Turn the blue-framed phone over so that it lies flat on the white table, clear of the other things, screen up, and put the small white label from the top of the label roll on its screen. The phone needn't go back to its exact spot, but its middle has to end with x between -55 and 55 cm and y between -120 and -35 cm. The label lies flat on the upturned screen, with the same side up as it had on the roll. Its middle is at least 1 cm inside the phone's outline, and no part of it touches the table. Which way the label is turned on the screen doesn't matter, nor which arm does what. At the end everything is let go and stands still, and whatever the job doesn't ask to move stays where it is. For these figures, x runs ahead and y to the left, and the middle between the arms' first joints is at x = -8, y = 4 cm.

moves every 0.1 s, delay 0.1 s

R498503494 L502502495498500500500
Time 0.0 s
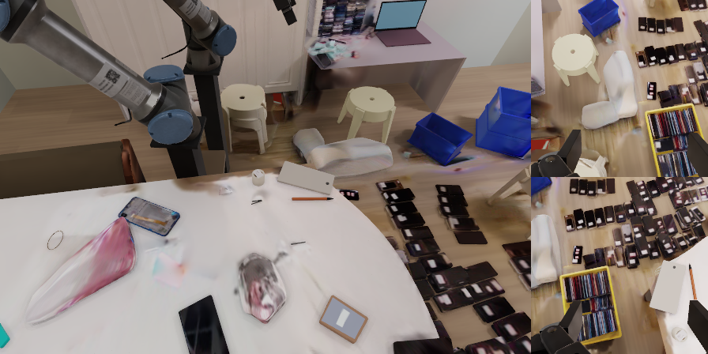C550 R519567430547588499496501400087 L528561574551586500496502400088

R496506489500501501500 L504504490497500501500
R491514474501502503500 L509511476492501502500
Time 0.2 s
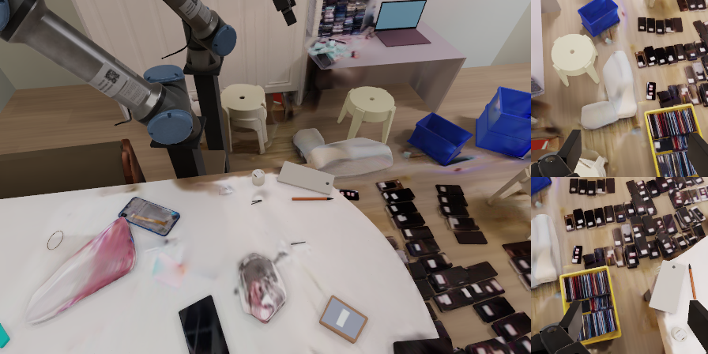C550 R518568429547588499495501400087 L529562573551586499496501400088

R487520464501503504500 L513516466489502502500
R480529450501504506500 L518521452485503503500
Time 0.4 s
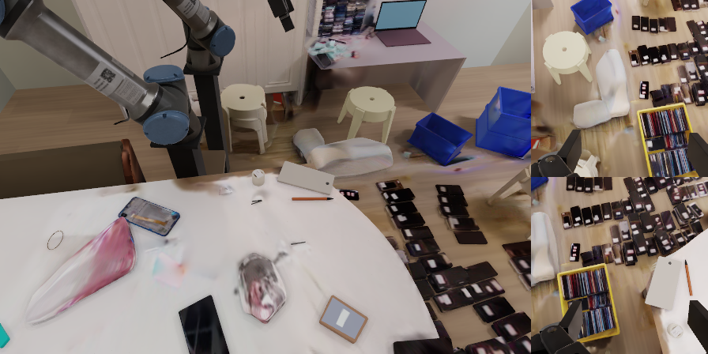C550 R517570424545589499494502400087 L530564568549587494495496400088

R475533446501504506500 L521523446483502503500
R471536444501504507500 L522526441482502504500
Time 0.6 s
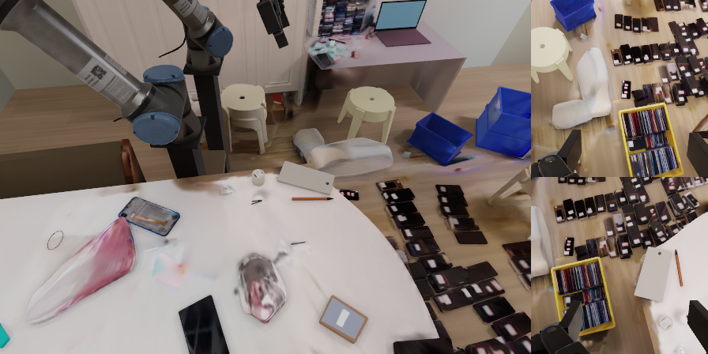C550 R513576415542591498491502400087 L534568559548586485493486401088

R469536447501504506500 L522526441481502504500
R466535451501505507500 L522526440482503504500
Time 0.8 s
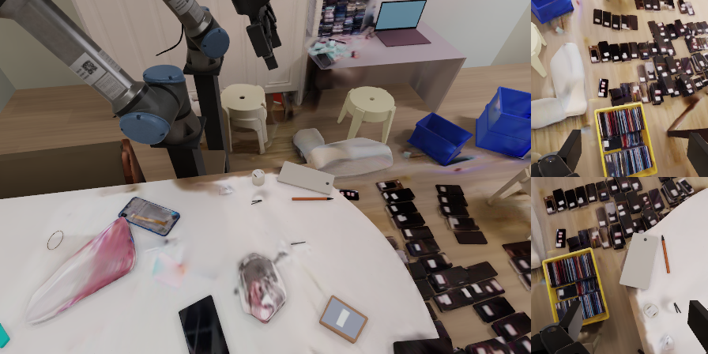C550 R507582405538593498489502401087 L538572549546585474493474404088

R464535453502505507500 L523525441481503504500
R462535456502505507500 L522525440482503504500
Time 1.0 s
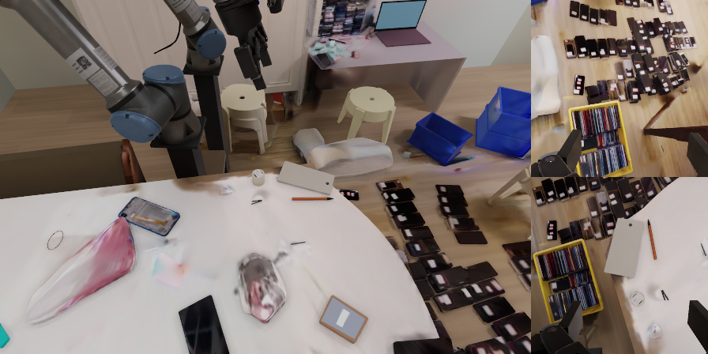C550 R501589395534594497485502401087 L542577537543582463492463408088

R459536458502504506500 L522525441481503504500
R456536462501504506500 L522526440482503504500
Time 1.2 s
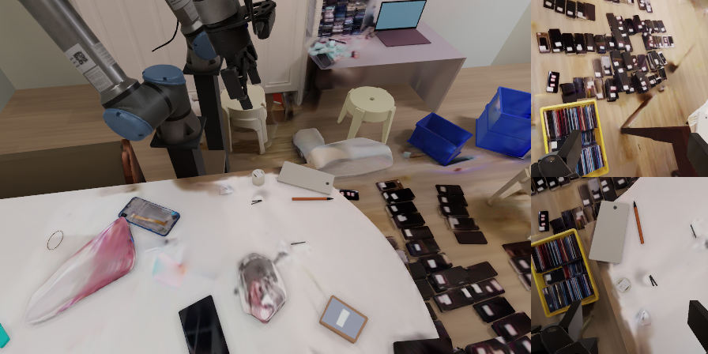C550 R494595387529596497482503402087 L546582527540578453491452413088

R454536465501505507500 L522526441481503504500
R452535469501505507500 L522525441482502504500
